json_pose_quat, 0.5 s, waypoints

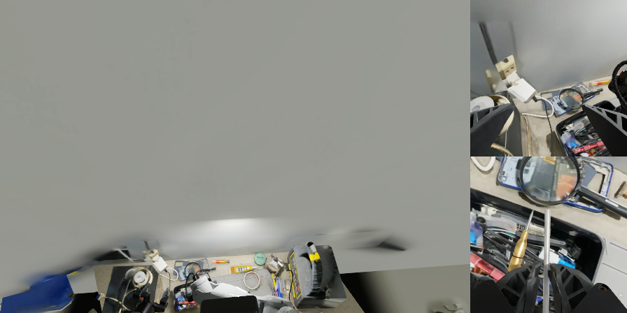R 277 137 50, 24 12 -96, 47 -88 1, 14. L 263 313 238, 80 -20 -57, -27 -96 -4, 79. Camera -41 -8 1387, 68 -4 -73, -7 -100 0
{"right": {"position": [0.277, 0.137, 0.050], "rotation": [0.030, -0.961, -0.241, -0.134], "gripper": 0.014}, "left": {"position": [0.263, 0.313, 0.238], "rotation": [0.045, 0.876, -0.132, 0.462], "gripper": 0.079}}

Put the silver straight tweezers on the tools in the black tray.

{"right": {"position": [0.279, 0.120, 0.090], "rotation": [0.031, -0.955, -0.261, -0.135]}}
